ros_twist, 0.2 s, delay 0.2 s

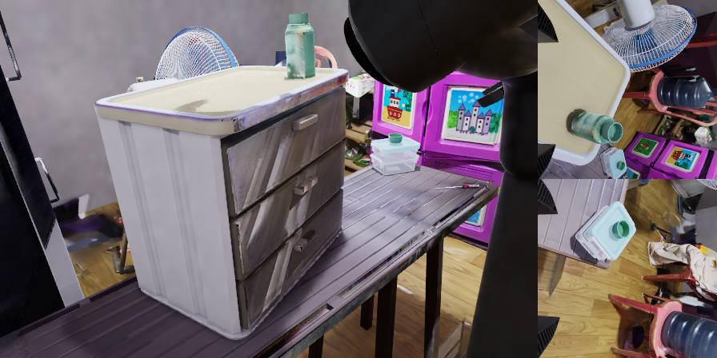R 259 -343 200, 77 21 -60, 27 -96 1, 94. L 318 360 493, 58 -53 -61, -69 -73 -2, 94. Camera -162 733 457, 72 -57 -40, -64 -77 -7

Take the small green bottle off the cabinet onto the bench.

right_twist: {linear: {x: 0.000, y: 0.000, z: 0.000}, angular: {x: 0.00, y: 0.00, z: 0.00}}
right_gripper: {position: 0.094}
left_twist: {linear: {x: 0.034, y: -0.187, z: 0.035}, angular: {x: 0.50, y: 0.28, z: -0.76}}
left_gripper: {position: 0.094}
